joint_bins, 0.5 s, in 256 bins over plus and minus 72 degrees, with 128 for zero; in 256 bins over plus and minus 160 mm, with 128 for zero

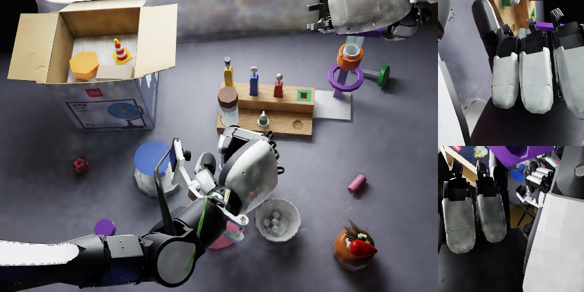R joints 3 -77 109 -122 68 4, 584 -154 214, -3 2 -100, -13 -99 -2, 59, tips 38 113 70, 42 30 76, 22 73 5, 37 71 -9, 48 71 -25. L joints 40 -83 59 139 37 -4, 478 44 45, 36 14 -92, 47 -88 5, 23, tips 45 -96 69, 44 -46 72, 22 -72 11, 34 -72 -3, 47 -70 -18. Camera 136 -7 712, 47 7 -88, 1 -100 -8

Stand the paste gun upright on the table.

134 129 116 116 129 154 126 128 128 128 128 128 128 128 128 128 128 128 128 128 128 128 124 136 121 120 123 120 78 128 128 128 128 128 128 128 128 128 128 128 128 128 128 128
